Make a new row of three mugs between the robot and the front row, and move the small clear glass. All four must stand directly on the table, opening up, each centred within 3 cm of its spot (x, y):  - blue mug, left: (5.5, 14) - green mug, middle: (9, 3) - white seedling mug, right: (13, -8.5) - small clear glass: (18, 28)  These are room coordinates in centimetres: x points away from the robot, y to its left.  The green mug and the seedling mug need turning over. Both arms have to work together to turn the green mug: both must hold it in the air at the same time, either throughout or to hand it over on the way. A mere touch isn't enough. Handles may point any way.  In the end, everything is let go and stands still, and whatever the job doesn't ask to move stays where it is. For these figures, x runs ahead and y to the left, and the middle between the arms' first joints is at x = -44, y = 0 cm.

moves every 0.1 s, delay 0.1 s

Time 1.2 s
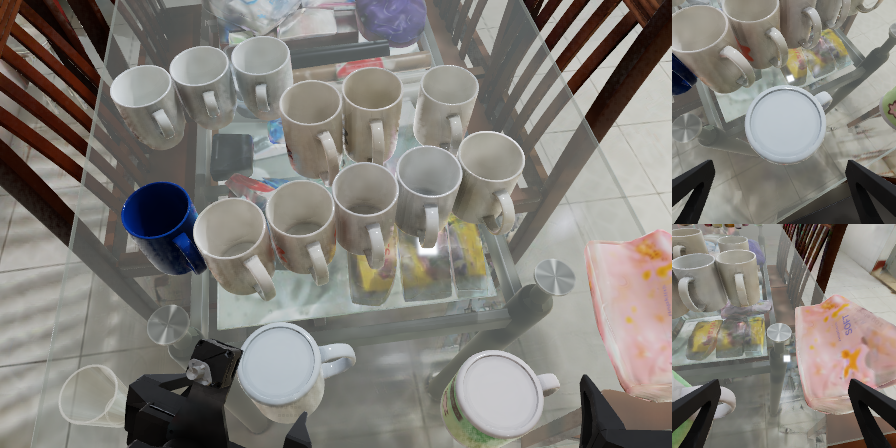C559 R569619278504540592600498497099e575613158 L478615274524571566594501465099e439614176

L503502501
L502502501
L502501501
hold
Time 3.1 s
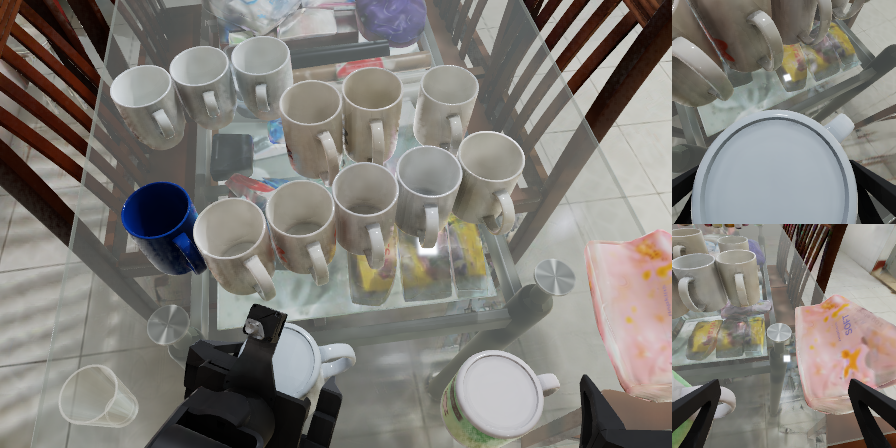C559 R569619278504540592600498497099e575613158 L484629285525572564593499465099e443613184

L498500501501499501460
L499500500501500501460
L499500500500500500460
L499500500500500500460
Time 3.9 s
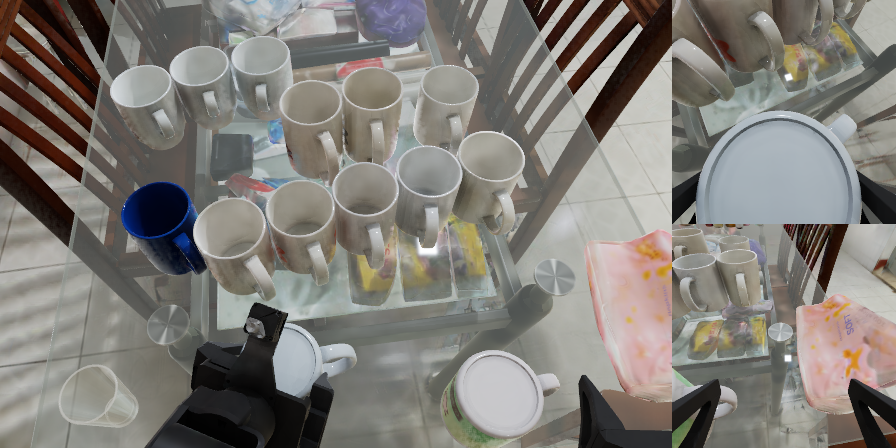C559 R568620278503540592600499498099e575613158 L483629285524573564594500465083e443613184

R476482509502489517500 L505452509505501487490
R475473513503487519500 L503447517508501480490
R475471514503486521500 L506449520510501472490
R477472514503487521500 L503459518508501473490
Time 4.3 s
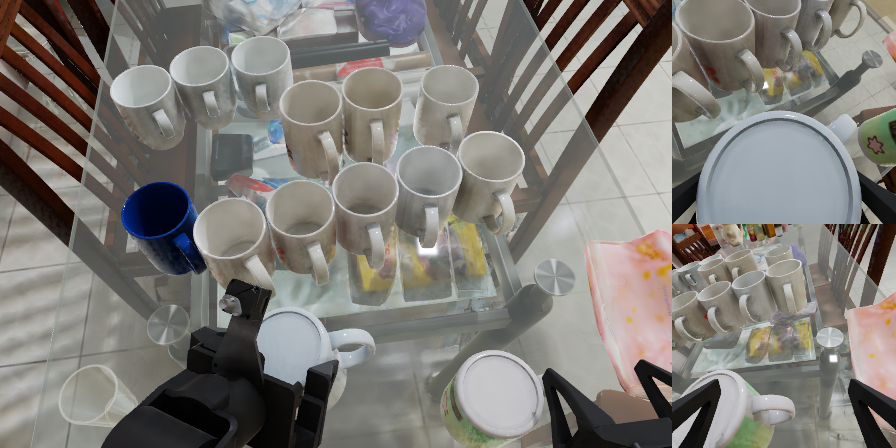C559 R555613280474536590595528516099e576613162 L487617287543565563589479461083e443613186

R475478514501487522500 L505465515506502472490e499498509
R474480514501486522500 L504467518505502473490e499497511
R473480514501486522500 L502471516504503474490
R472481515501486522500 L501470517505501473490
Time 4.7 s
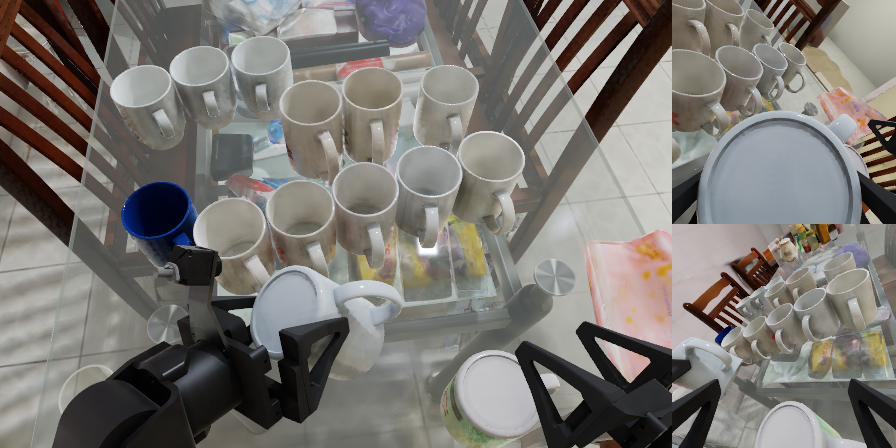C559 R543603284446519582574556536099e576613170 L491604292568537563571447454083e444612189

R470481514501486522500 L503470517505501472490
R467482514500485523500 L508468516504503471490
R464482513500484524500 L506469517504503472490e506496517
R465483514499485523500 L504468517505502472490e504495518
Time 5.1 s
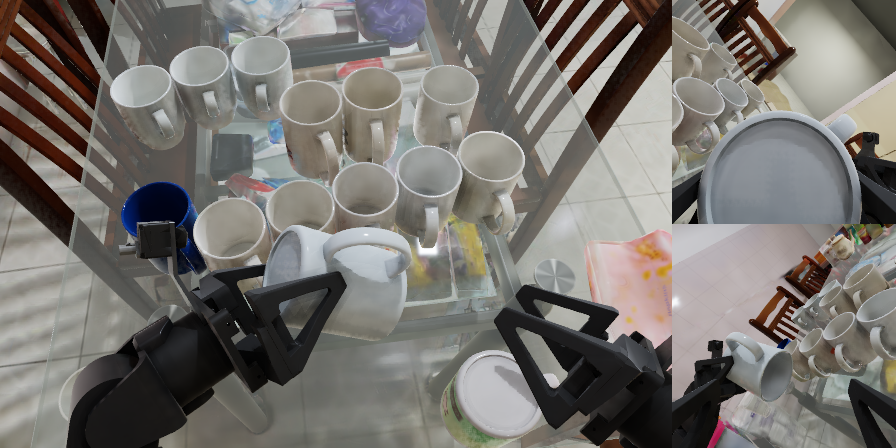C559 R532593289427494568541575551099e573612181 L494593297579503561542425449083e448612193

R465483514499485523500 L505473515504503474490
R470486511500487518500 L506474514504503475490
R476491511499490513500 L509474514503503475490
R486495506499495508500 L503480511502502483490e502494515
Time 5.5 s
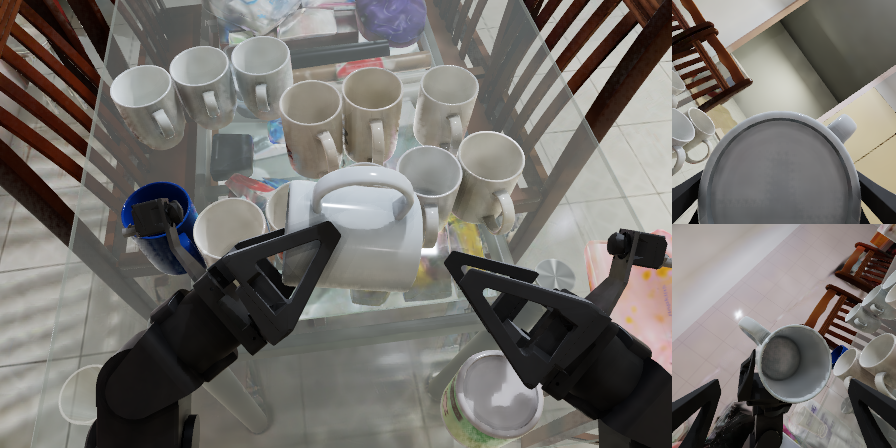C559 R521586293420471552507582557099e568611192 L496583301577471557509417445083e452610198

R492499504499498503500e504497507 L500487508502500492490e492495511
R496499500e507498503 L499493501
R497501500 L498493501
R502500502 L498491501
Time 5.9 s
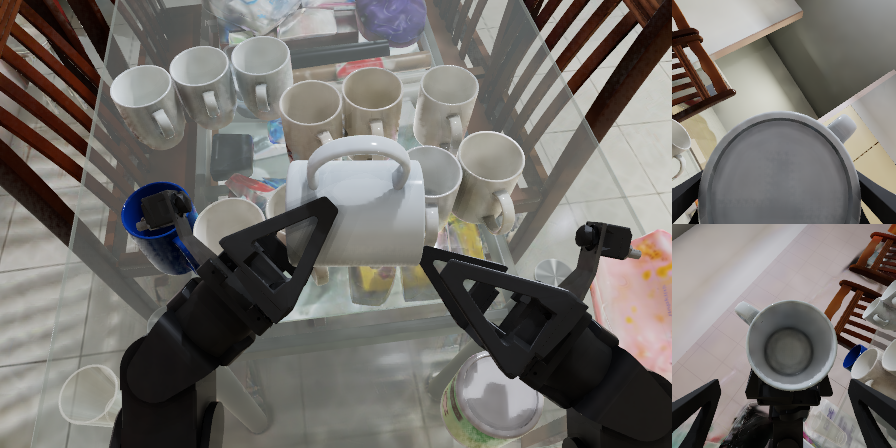C559 R517585293420466550500583556099e567610195 L497581304573462557500417445083e453609201

R503499502 L498490501
R501498502 L498490500
L498490500
L498491500
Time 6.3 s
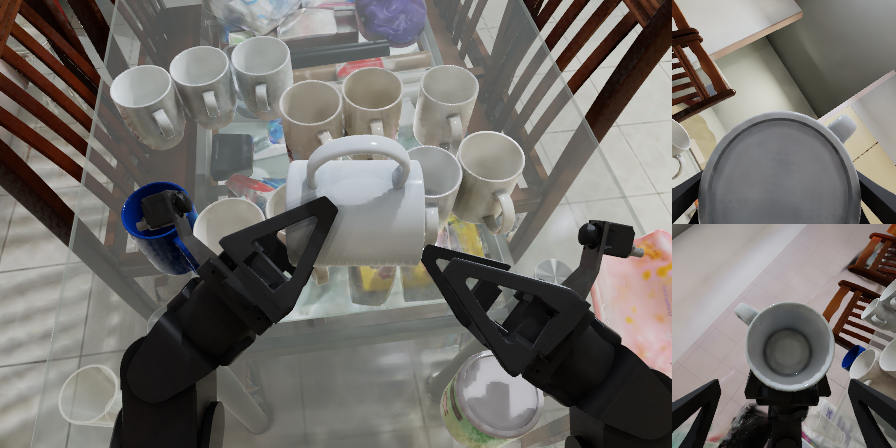C559 R517585294420466550500583556099e567610195 L497580304573462557499417445083e452609201

L498492500
L498494500
L499496499
L499497500
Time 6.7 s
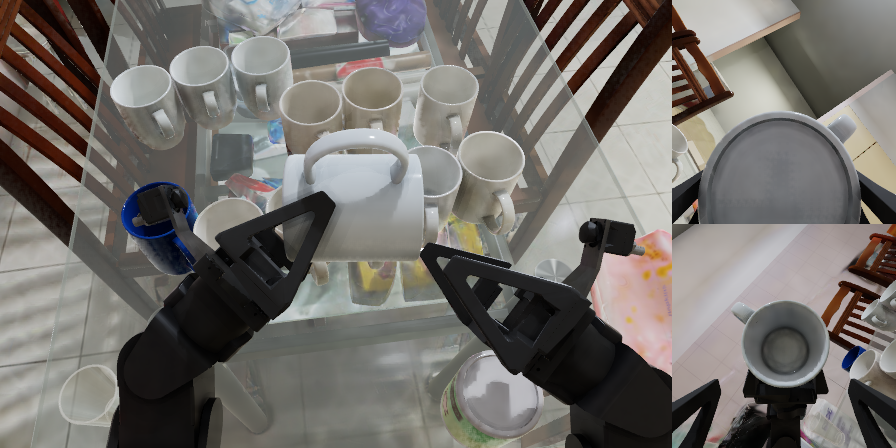C559 R517585294420466550500583556099e567610195 L496579304573461557499417444083e452609202

hold
hold
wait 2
R497499502
R494498504
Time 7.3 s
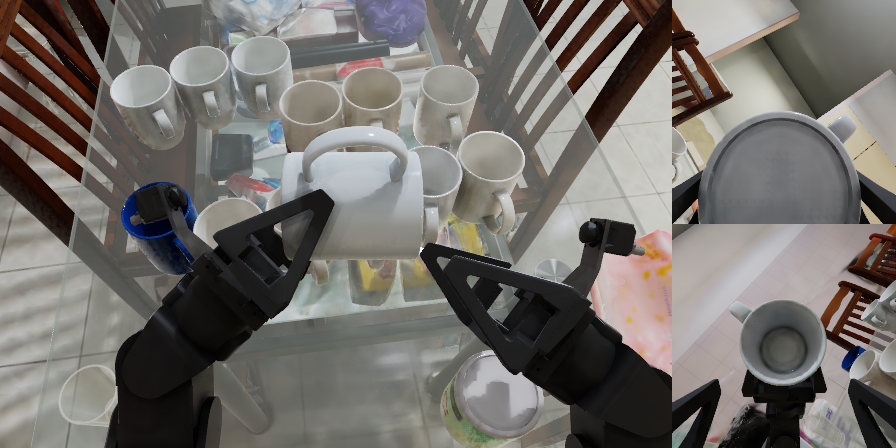C559 R517585294420466550500583556099e567610196 L496578304572460556499418443083e452609202

R485492510
R476489514
R471485516e491492523
R468485515e491491523
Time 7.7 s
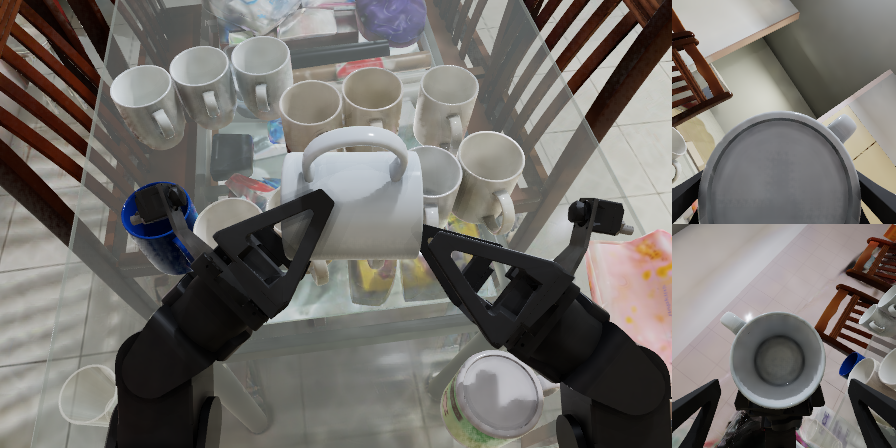C559 R514583299421467551502582557099e566608200 L496578304572460556499418443083e452609202

R475491510
R481493508
R485496503
R489497500e502497505
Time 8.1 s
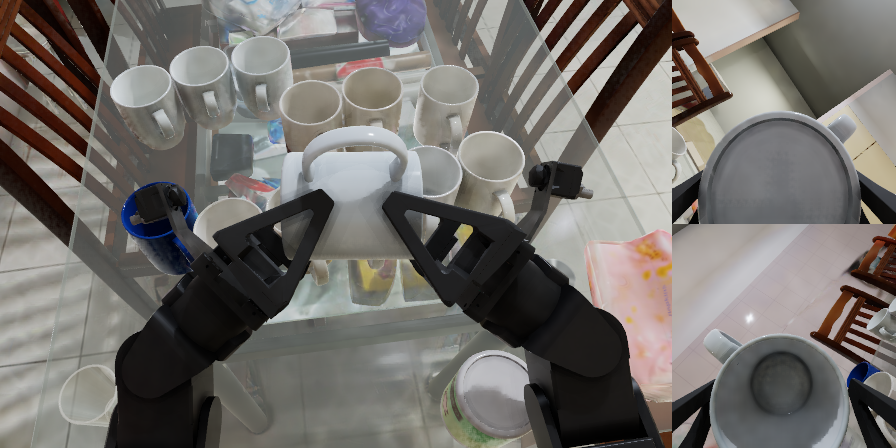C559 R507579304420467550501582557099e564606206 L496578304572460556499418443083e452609202

R493498499e505498503
R495499497
hold
R500498500
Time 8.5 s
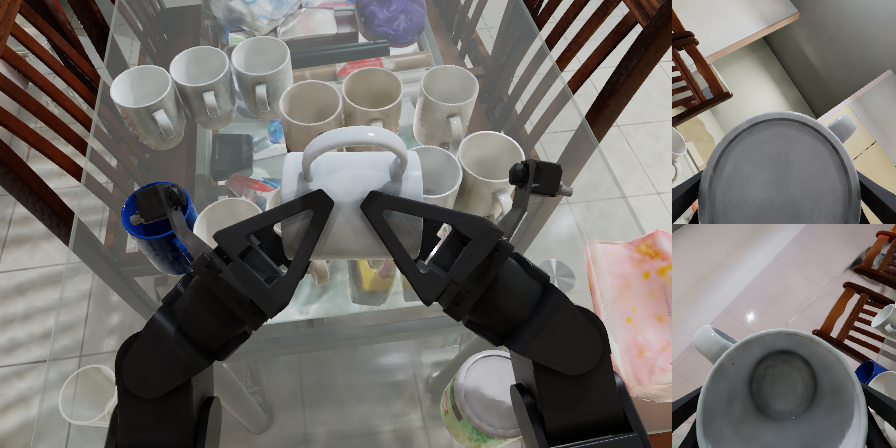C559 R504579303420467549501582557099e564605207 L496578304572460556499418443083e452609202

R500498500501500500460
R500498500501500500460
R500499501500500500460
R500500500500500500460
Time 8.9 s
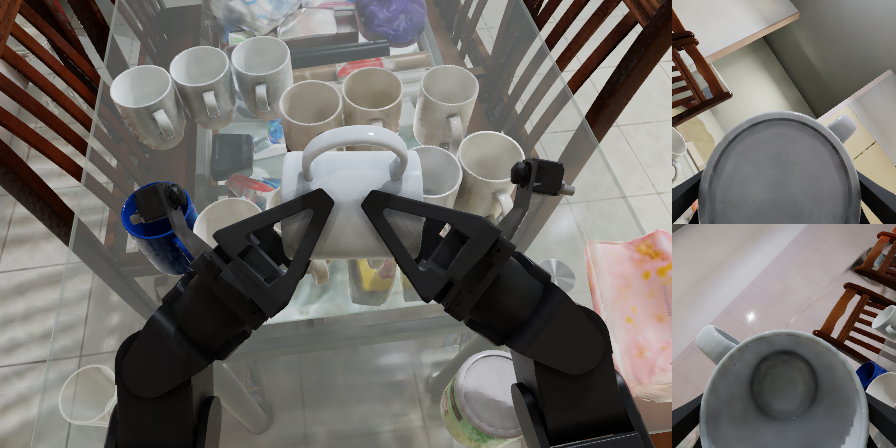C559 R504578303420466549501582557083e565605207 L496578304572460556499418443083e452609202

R500500500500500500460
R500500500500500500460
hold
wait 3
L501500499500500500518
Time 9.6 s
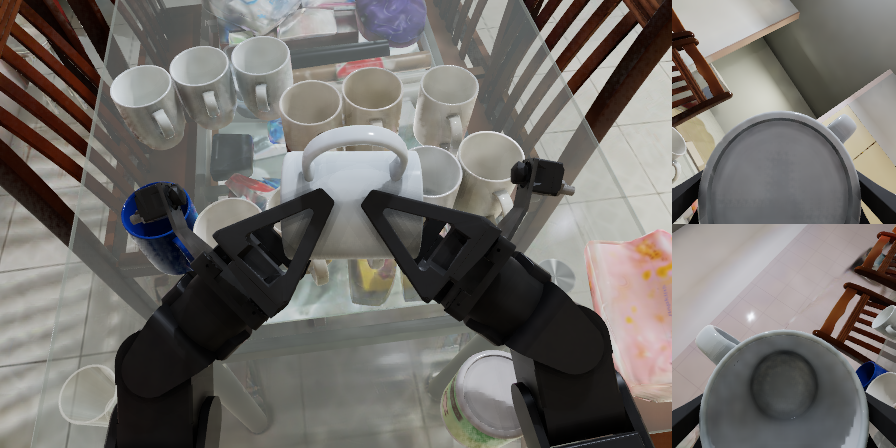C559 R504578303420466549501582557083e565605207 L496578304572460556499418443083e452609202

L500500499500500500518
L500500499500500500516
R500498499 L501503500
R500498499 L501504501
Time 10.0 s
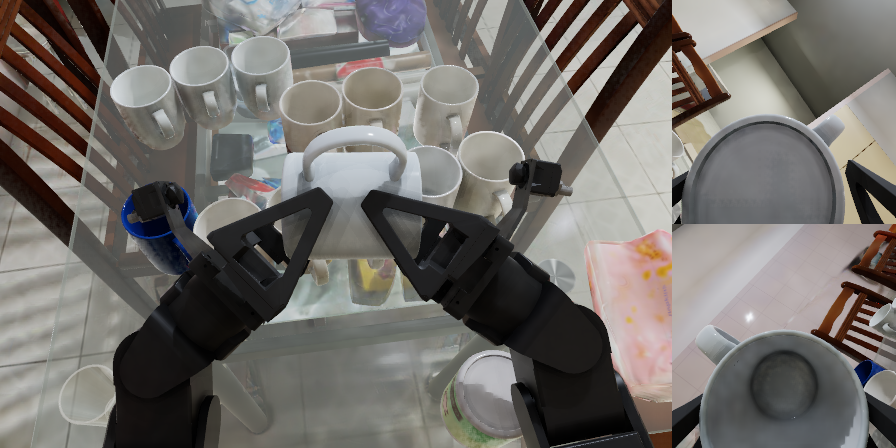C559 R504579304420467550501583556083e565605207 L496577304572459556499418442099e452609202

L501504500
L501504500
R509499500 L490505499
R519500500 L480505498
R525506502498503493490 L470513487
R526511503496506487490 L466521476
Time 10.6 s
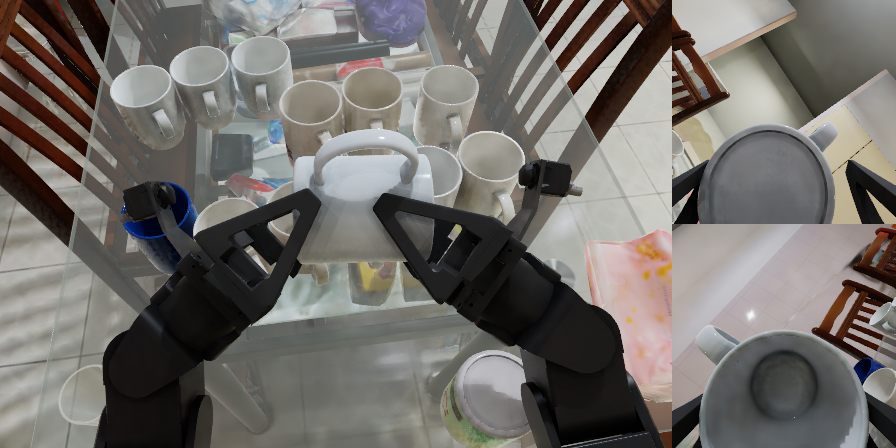C559 R507580303419469549502583556083e567605207 L493578303573460555497418443100e450609201

R524517502495508480490 L470520474e477507471
R519522499493509476490 L482520480e482505477
R510514495495507476490 L493512488
R505508494497506476490 L501508493
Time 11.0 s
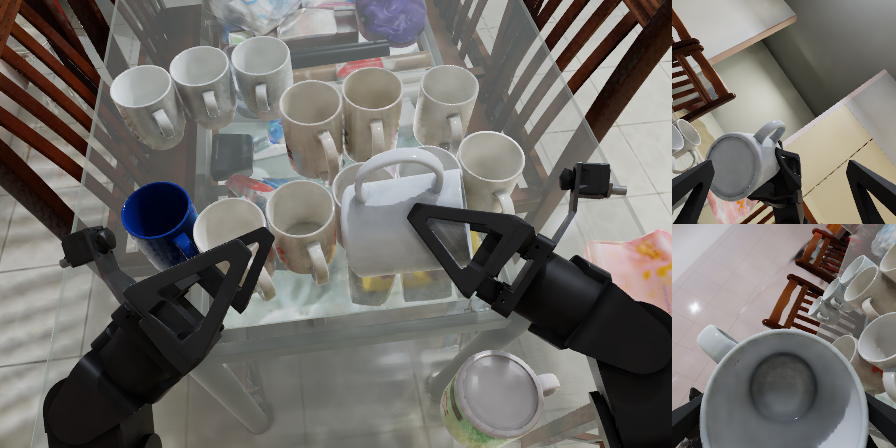C559 R517592306421503561535584541083e576605204 L482582297572459556500419442100e442610194

R506508496496506475490 L502506495
R508510497495506475490 L502506496
R507509499496506475490 L502506496
R505505501497506476490 L502506496
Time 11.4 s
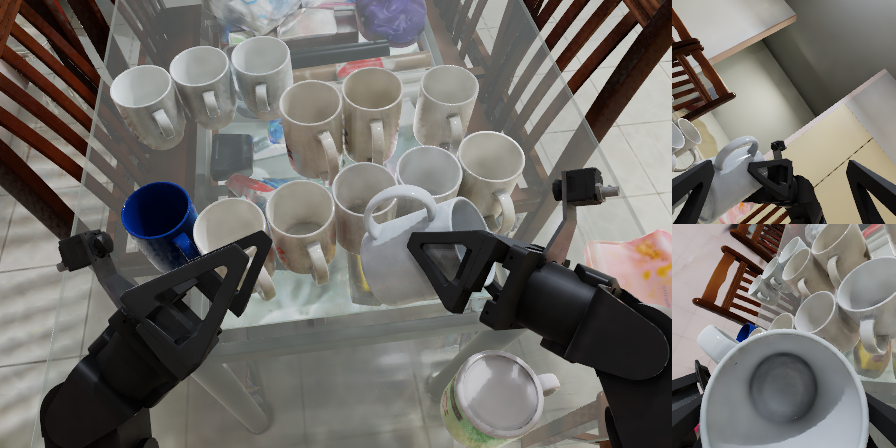C559 R522603305436541566569568525083e581603205 L482583296572459556500419442100e442610194

R504504502497505476490 L501506497
R505507502496505475490 L501503498
R506510503495506475490
R506512504494507475490
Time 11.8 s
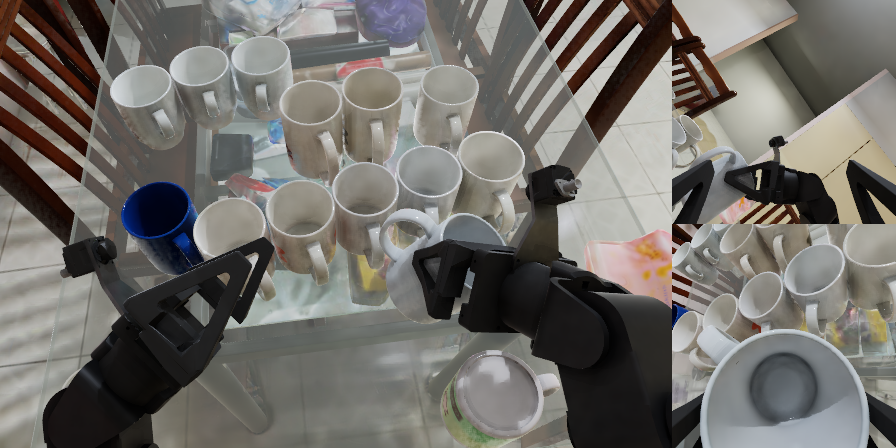C559 R527610305464567565592539510083e582599211 L482584295572460556499418443100e442611193

R506518505494506476490
R506523505494506477490
R502530504495505484490
R495534505496502491490
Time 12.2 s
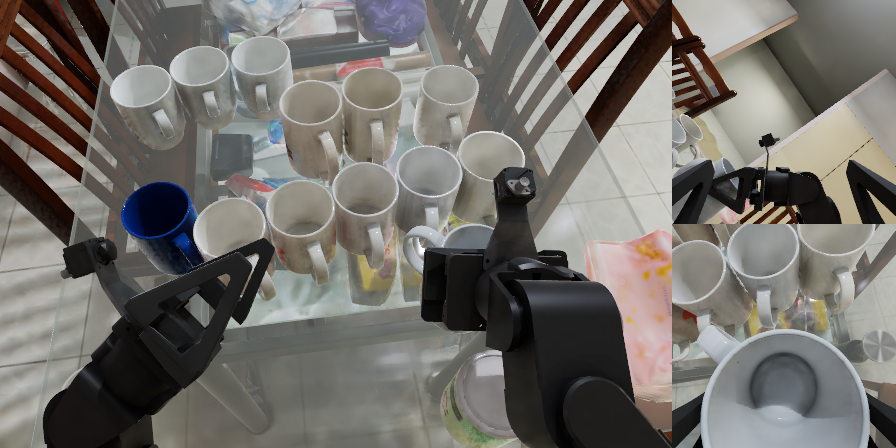C559 R533619306496580560600506499083e581594219 L482584295572460556499418443100e442611193

R495531503497501496490
R496523503
R496513501
R495509498
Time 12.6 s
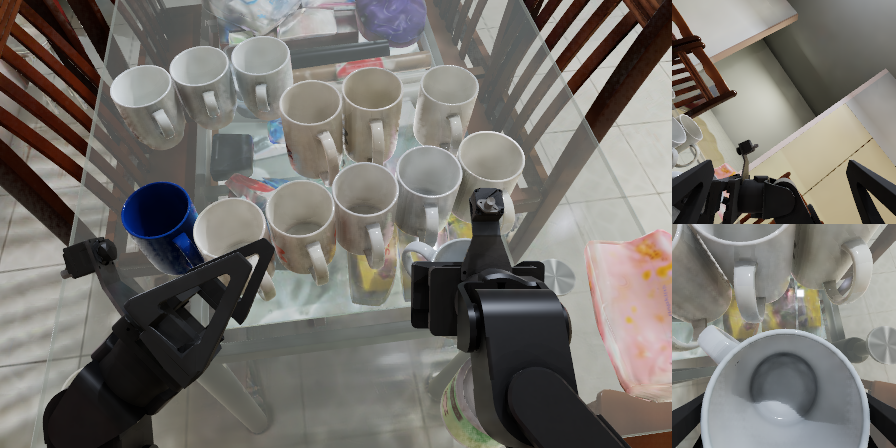C559 R533629308503581558600498497083e577594220 L482584295572460556499418443100e442611193

R494505497
R494504497
R494503497
R494502498
R494502498
R494502497
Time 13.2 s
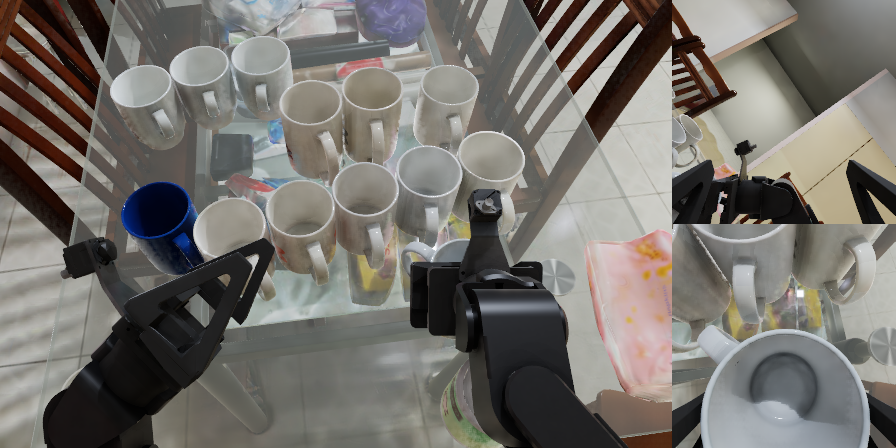C559 R533629309503581559600498497083e577595220 L482584295572460556499418443100e442611193

R496502498
R499503498
R500502498
R499502498
R499502498
R499502498
R499502498
R499502499
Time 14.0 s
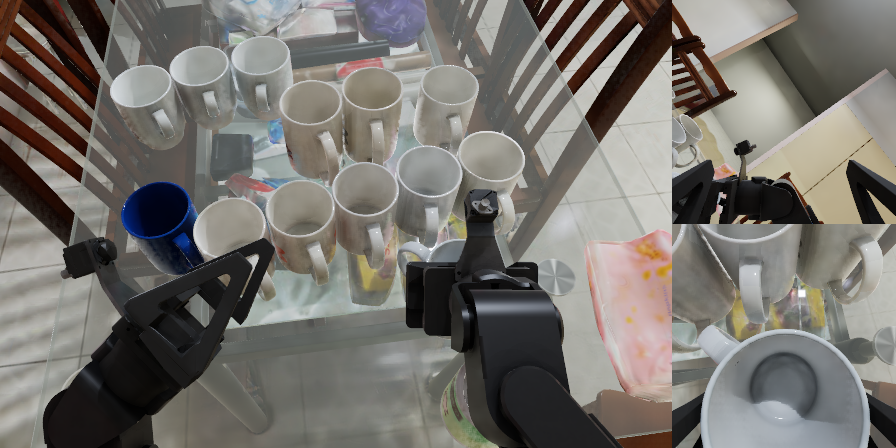C559 R532629309502581559600499497083e576595220 L482584295572460556499418443100e442611193

R500502499
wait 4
R500501499500500500518
R500501499500500500518
R500501499500500500516
